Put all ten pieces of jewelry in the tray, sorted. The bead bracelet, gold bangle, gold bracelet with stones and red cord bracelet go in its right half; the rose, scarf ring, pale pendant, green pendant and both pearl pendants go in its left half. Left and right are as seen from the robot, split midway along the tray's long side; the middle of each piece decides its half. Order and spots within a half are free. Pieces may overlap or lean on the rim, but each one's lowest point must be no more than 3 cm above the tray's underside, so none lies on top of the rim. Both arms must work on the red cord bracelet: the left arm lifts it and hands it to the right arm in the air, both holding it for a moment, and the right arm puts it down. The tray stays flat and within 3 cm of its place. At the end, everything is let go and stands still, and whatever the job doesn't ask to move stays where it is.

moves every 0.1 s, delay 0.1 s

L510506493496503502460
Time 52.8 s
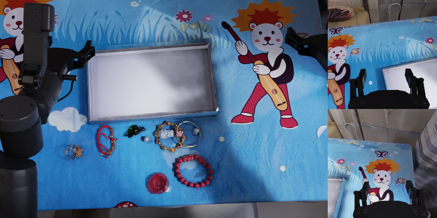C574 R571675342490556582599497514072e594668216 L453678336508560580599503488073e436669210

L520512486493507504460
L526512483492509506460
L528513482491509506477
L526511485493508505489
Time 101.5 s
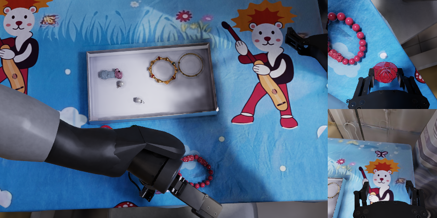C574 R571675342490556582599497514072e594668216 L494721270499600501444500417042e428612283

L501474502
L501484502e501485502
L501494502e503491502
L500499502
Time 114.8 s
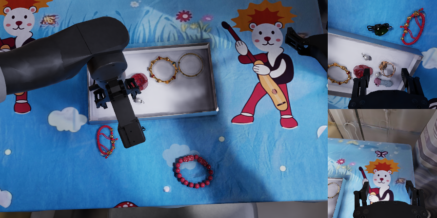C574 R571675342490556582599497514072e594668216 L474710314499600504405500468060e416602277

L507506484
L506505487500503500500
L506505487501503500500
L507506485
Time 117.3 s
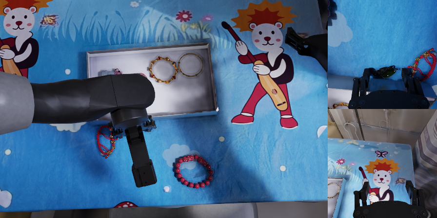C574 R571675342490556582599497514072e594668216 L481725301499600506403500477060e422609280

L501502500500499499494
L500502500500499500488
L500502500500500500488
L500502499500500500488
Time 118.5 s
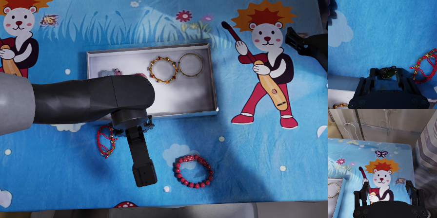C574 R571675342490556582599497514072e594668216 L481725302499600507403501477039e422609280

L500482500
L501476502
L502473503
L502473502
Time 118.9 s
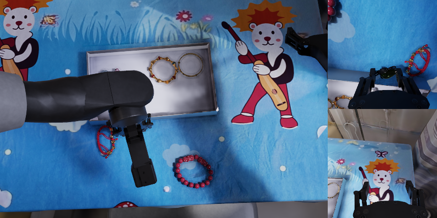C574 R571675342490556582599497514072e594668216 L481719301498600506403500476039e420605279

L502483502
L502494502
hold
hold
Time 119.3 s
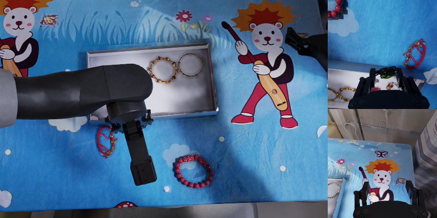C574 R571675342490556582599497514072e594668216 L481713301499600507403500477039e418602279

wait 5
L497490507500501500500
L495481513500502500500
L491486525501503500500
L487495533
L488499528501501500500
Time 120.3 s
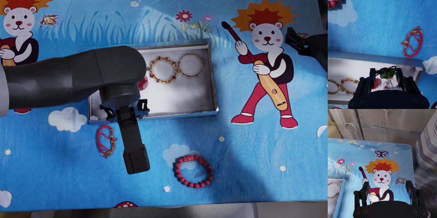C574 R571675342490556582599497514072e594668216 L479709307499600506402501480039e417600278

L493514518501502500500
L496529511500503500500
L496525502
L497523499
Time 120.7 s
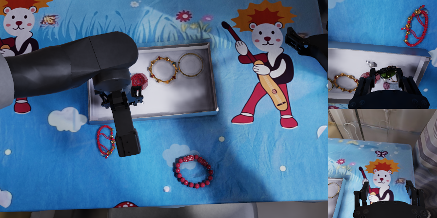C574 R571675342490556582599497514072e594668216 L476714315500600507401501483039e419602279

L500526500
L499523497
L499514498
L499507499500500500514
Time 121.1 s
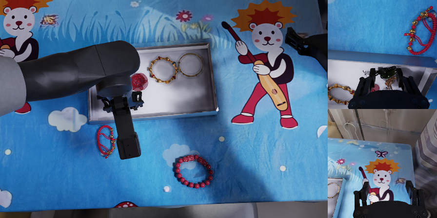C574 R571675342490556582599497514072e594668216 L476722315500600506401501483039e421606280

L499504499500501500512
L499502499500501500508
L499500499
L499491499
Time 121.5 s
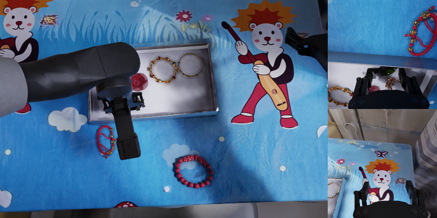C574 R571675342490556582599497514072e594668216 L476723315500600507401501484049e421606280

L499483499
L500474500
L500468501
L500479502
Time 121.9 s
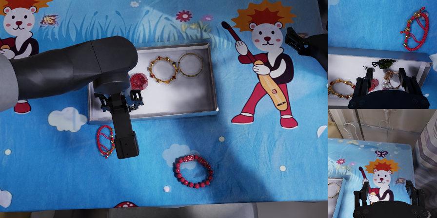C574 R571675342490556582599497514072e594668216 L475715314500600506401501484049e419603279

L500493502
hold
hold
L492501491499501501494
L484501482499501501494
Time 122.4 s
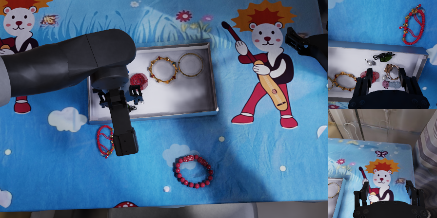C574 R571675342490556582599497514072e594668216 L475712314500600506401501484049e417600278

L477502477498502500488
L477503478498503500488
L481503481498502500488
L490501489499501500488
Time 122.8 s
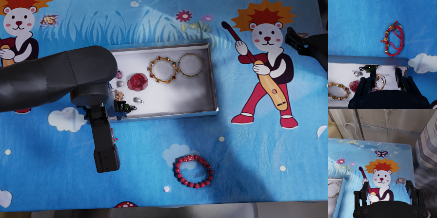C574 R571675342490556582599497514072e594668216 L467713305500600504401500487034e411599273

L492503492500501500488
L491504491499501499488e490506491
L491505490499501500493e489507490
L493504492
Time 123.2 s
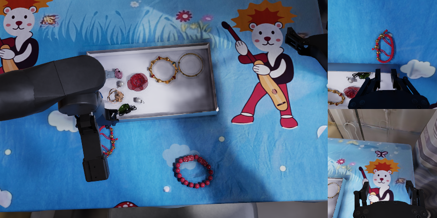C574 R571675342490556582599497514072e594668216 L463714302500600503401500489019e407600270

L496503492
L495503494499500499500
L495504493
L494504494499501500500
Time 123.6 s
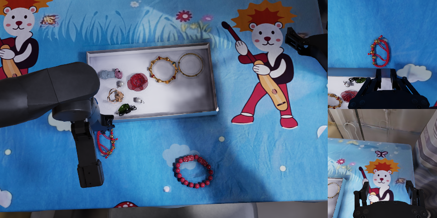C574 R571675342490556582599497514072e594668216 L461714299501600502401501490017e405601267

L495504494
L497503496
L499502497
L501501498
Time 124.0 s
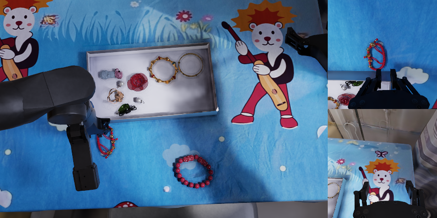C574 R571675342490556582599497514072e594668216 L460715298500600502400501490017e404601266

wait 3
L500511498
L500522497
L498526497
L499526498
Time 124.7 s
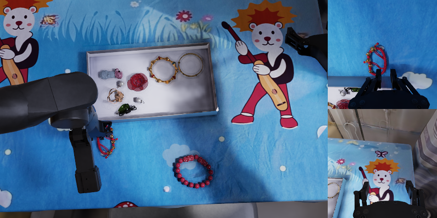C574 R571675342490556582599497514072e594668216 L460720297501600502400501491017e405603267

L499518499e503516501
L499511499e500513498
L500505500500500500494
L499503501500500500494
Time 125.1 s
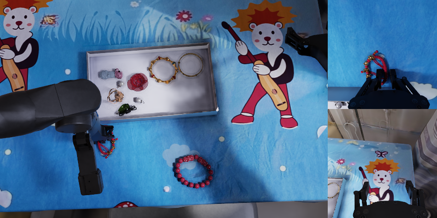C574 R571675342490556582599497514072e594668216 L460726297501600501400501491015e406608268

L498503500500500501492
L498502500500500501493
L498502499500500500495
L498501500500500500495
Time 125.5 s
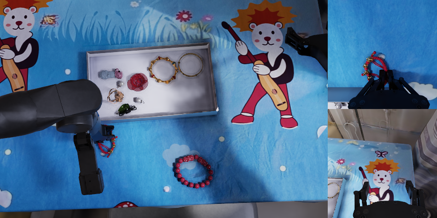C574 R571675342490556582599497514072e594668216 L460727297501600502400501491006e406608268

L498501500500500500495
L498501499500500501495
L498496499500500501504
L498491500
L499481501
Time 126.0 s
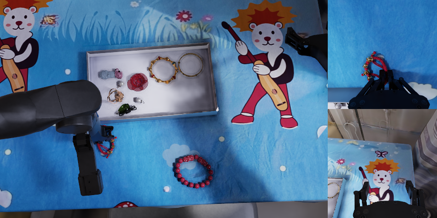C574 R571675342490556582599497514072e594668216 L460726296500600501400500491006e405608268

L500475502
L501472503
L501472503
L501483503
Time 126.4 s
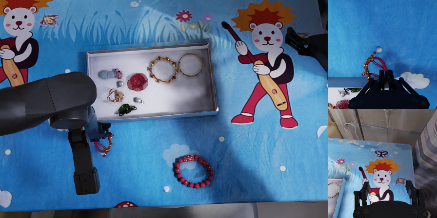C574 R571675342490556582599497514072e594668216 L459717296500600501400500491006e403604265

L501494503
hold
hold
R488503494495499504460 L512491506499499495500
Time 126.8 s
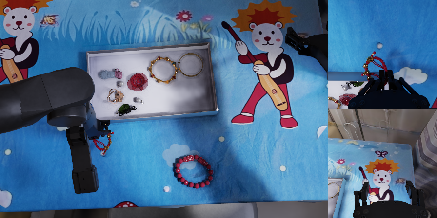C574 R571675342490556582599497514072e594668217 L460714296500600502400500491006e402602265

R477505487491498507460 L523484510498498490500
R473502487491498508466 L529485517500497489500
R473502487491498508485 L531490517500497489500
R477504487491498506494 L531493514499498489500
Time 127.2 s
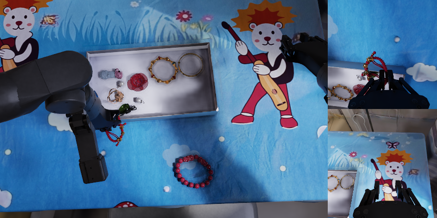C574 R562677336482565574598509515029e593668219 L469709301513599500402513488006e403601265

R476504487491497506500 L530496514498498490500
R475504487491497507500e511495512 L532498515499498490500
R477505488491498506500 L531498514499498490500
R477506488491498506500 L531498512498498490500
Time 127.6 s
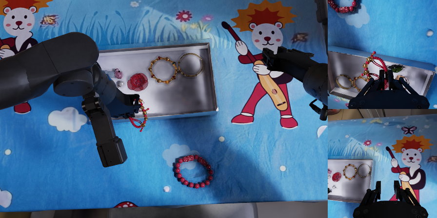C574 R552679330473573563596521517026e598666224 L482707307528596500405528485006e406603269

R474505487491498508500e499500510 L533497514499498489500e509515507
R476505488491498507500e506497510 L531498513499498490500e509515506
R475506487490498507500 L517500507499499494500
R471506485489497508500 L505501502
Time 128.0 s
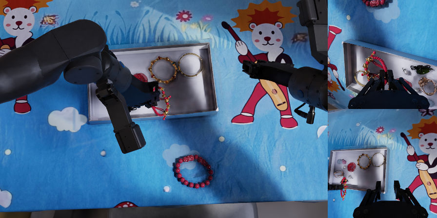C574 R541681324463577552593534515026e598666228 L494705312541591499410541482006e409607271

R477504488491498507500e515492512
R478505489491498507500e520489513
R474507485489497507500
R477506488492498506500
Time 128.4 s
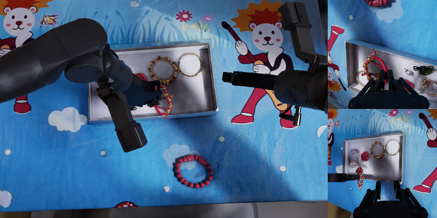C574 R531683318453579538588546512026e602664232 L494705313542591499411541482006e410608272

R477507490492498507500e510493511
R471509487488498509500e513490515
R481509490491498505500
R480511493492498506500
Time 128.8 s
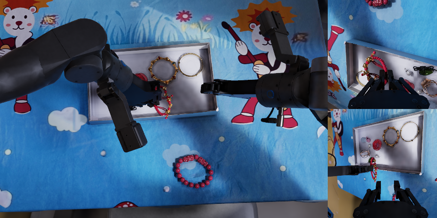C574 R520686312443579525582557507026e604662237 L494706313542591499411542482006e410608272

R477513495491498508500e503495513
R478513495491498507500e507492515
R487513498493498504500
R489511499494498504500
